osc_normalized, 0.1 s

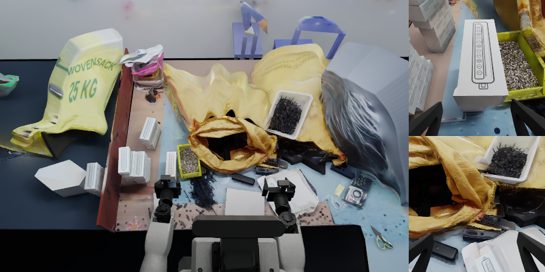R 447 -247 235, 94 0 -34, 1 -100 1, 89. L 482 244 148, 88 0 -48, 0 -100 -1, 73. Camera 55 57 1388, 47 1 -88, 0 -100 -1

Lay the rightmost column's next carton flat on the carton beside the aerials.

[0.000, 0.000, 0.000, 0.000, 0.000, 0.000, -0.98, 0.057, -0.002, -0.020, 0.000, 0.005, -0.001, -0.65]
